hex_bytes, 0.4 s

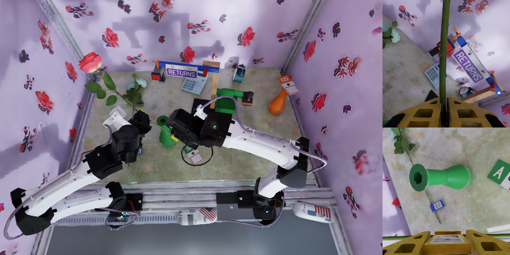R -52 673 376, -38 79 49, 75 57 -34, 30. L -193 620 429, 7 18 98, 66 -75 9, 4. Camera 942, -2 86 51, 100 2 0

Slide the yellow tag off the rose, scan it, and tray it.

7D28E88597567EA7B9CE387C8097F68168767C0FFF
